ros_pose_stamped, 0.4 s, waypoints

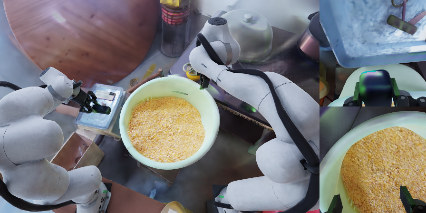R 513 -175 794, 0 1 -100, -99 -11 0, 88. L 451 417 595, -3 -44 -90, 99 -16 5, 45. Camera -92 -3 1528, 52 3 -85, 4 -100 -1
right_pose: {position: {x: 0.5126, y: -0.1752, z: 0.7938}, orientation: {x: -0.746, y: 0.666, z: 0.002, w: 0.002}}
right_gripper: {position: 0.0876}
left_pose: {position: {x: 0.4506, y: 0.4175, z: 0.5949}, orientation: {x: 0.747, y: 0.625, z: -0.157, w: 0.163}}
left_gripper: {position: 0.0455}

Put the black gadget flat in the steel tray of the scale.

right_pose: {position: {x: 0.5126, y: -0.1752, z: 0.7939}, orientation: {x: -0.746, y: 0.666, z: 0.002, w: 0.002}}
right_gripper: {position: 0.0871}
left_pose: {position: {x: 0.4466, y: 0.4601, z: 0.5487}, orientation: {x: 0.758, y: 0.610, z: -0.162, w: 0.163}}
left_gripper: {position: 0.0059}
